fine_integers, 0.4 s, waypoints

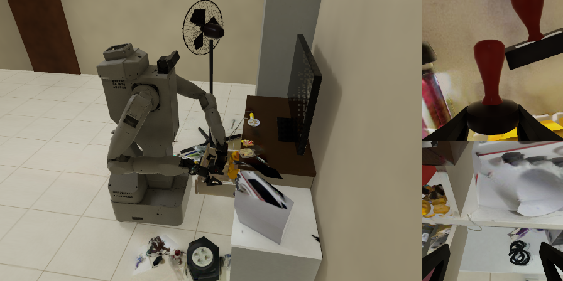R 448 -257 536, 94 -2 -35, -2 -100 1, 89. L 426 15 370, -4 5 -100, 26 96 4, 43. Camera 520 -1475 1641, -9 82 -56, 99 11 0
44846,-25667,53631,25608,-149,17836,8934,42608,1548,37044,-4099,-30626,-717,4256

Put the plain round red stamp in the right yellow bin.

44846,-25667,53631,25608,-149,17836,8934,51265,3848,43679,-2007,-34619,-17,0
